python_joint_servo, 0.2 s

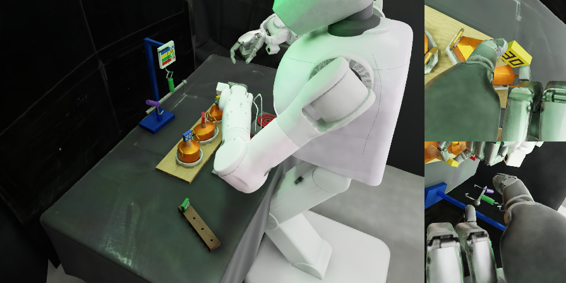R joints -1 -50 98 106 -72 40 -5, 390 -229 218, -10 88 -47, -96 4 28, 45, tips -48 -69 200, -46 -125 200, -24 -79 95, -4 -82 90, 15 -87 80. L joints 49 -28 15 100 129 -11 22, 425 -99 114, 90 -31 -31, -35 -93 -8, 31, tips -46 77 196, -46 119 197, -25 78 98, -4 80 93, 15 85 83. Camera -16 879 870, 32 -66 -68, -90 -43 -2
right.servo_j([-0.018, -0.873, 1.717, 1.856, -1.258, 0.693, -0.079])
right.gripper.move(0.045)
right.move_thumb(-0.048, -0.069, 0.200)
right.move_index(-0.046, -0.125, 0.200)
right.move_middle(-0.024, -0.079, 0.095)
right.move_ring(-0.004, -0.082, 0.090)
right.move_little(0.015, -0.087, 0.080)
left.servo_j([0.852, -0.485, 0.262, 1.748, 2.251, -0.186, 0.384])
left.gripper.move(0.031)
left.move_thumb(-0.046, 0.077, 0.196)
left.move_index(-0.046, 0.119, 0.197)
left.move_middle(-0.025, 0.078, 0.098)
left.move_ring(-0.004, 0.080, 0.093)
left.move_little(0.015, 0.085, 0.083)

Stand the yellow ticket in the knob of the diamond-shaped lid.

right.gripper.move(0.048)
right.move_index(-0.045, -0.124, 0.200)
right.move_ring(-0.004, -0.081, 0.090)
left.servo_j([0.848, -0.484, 0.259, 1.740, 2.245, -0.188, 0.373])
left.gripper.move(0.000)
left.move_thumb(-0.047, 0.077, 0.196)
